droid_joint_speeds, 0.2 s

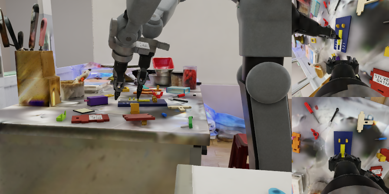R joints -153 -77 86 89 -23 20 -50, 481 -7 36, 17 4 -98, -24 97 0, 16. L joints 151 52 -76 -89 7 -10 15, 558 66 58, 29 -49 -82, -29 77 -57, 57. Camera 256 1110 236, 17 -97 -18, -99 -17 0

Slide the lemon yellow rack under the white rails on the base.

[-0.02, -0.04, 0.01, -0.15, 0.00, 0.09, 0.04, 0.89, 0.00, 0.00, 0.00, 0.00, 0.00, 0.00, 0.00, 0.43]
